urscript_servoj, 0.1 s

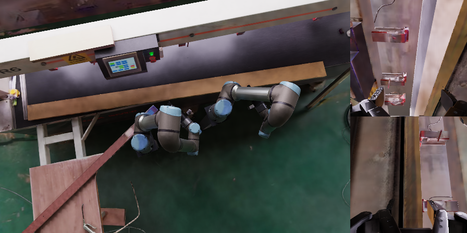R joints -47 -51 128 -78 -55 -89, 100 -612 -6, 99 14 0, 0 0 100, 54. L joints -28 -62 127 -67 -49 -270, 198 21 62, 94 35 -2, -1 -3 -100, 88. Camera -140 110 1701, 14 -6 -99, -38 -92 0
servoj([-0.8138, -0.8931, 2.2374, -1.3547, -0.9573, -1.5533]) # right
rq_move(97) # right
servoj([-0.4886, -1.0793, 2.2198, -1.1645, -0.8501, -4.7128]) # left
rq_move(0) # left

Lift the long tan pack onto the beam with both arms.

servoj([-0.7931, -0.9001, 2.2547, -1.3685, -0.9372, -1.5527]) # right
